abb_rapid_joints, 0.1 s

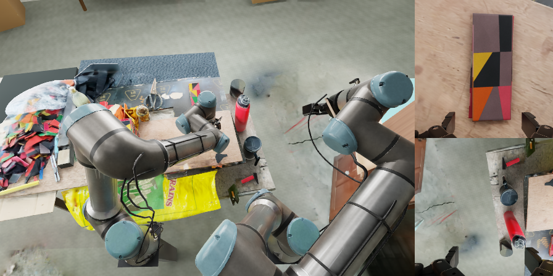R joints 44 -127 111 -94 -71 -41, 371 -366 424, 46 0 -89, 1 100 1, 87. L joints 46 -68 108 -130 -90 109, 495 18 48, -1 1 -100, 46 -89 -1, 87. Camera -83 24 1046, 50 -1 -86, -2 -100 0
T_ROB_R: MoveAbsJ [44.4,-126.5,110.7,-94.1,-70.7,-40.9], vmax, fine, tool0;
T_ROB_R: g_MoveTo 87.4;
T_ROB_L: MoveAbsJ [46.4,-67.7,108.2,-129.8,-90.1,109.5], vmax, fine, tool0;
T_ROB_L: g_MoveTo 87.0;

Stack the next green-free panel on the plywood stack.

T_ROB_R: g_MoveTo 87.6;
T_ROB_L: MoveAbsJ [46.1,-66.1,108.2,-131.6,-90.1,109.2], vmax, fine, tool0;
T_ROB_L: g_MoveTo 87.6;
